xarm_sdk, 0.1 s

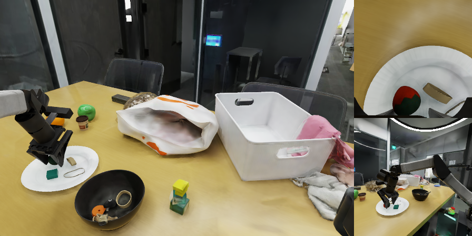R 445 279 26, 36 6 -93, 17 -98 1, 54. Camera 90 -300 483, 83 32 -46, 37 -93 1
arm.set_servo_cartesian([445.4, 279.1, 26.2, 179.4, -21.6, 10.3])
arm.set_gripper_position(625)

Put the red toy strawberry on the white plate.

arm.set_servo_cartesian([442.2, 279.0, 41.3, 179.4, -21.9, 10.6])
arm.set_gripper_position(629)
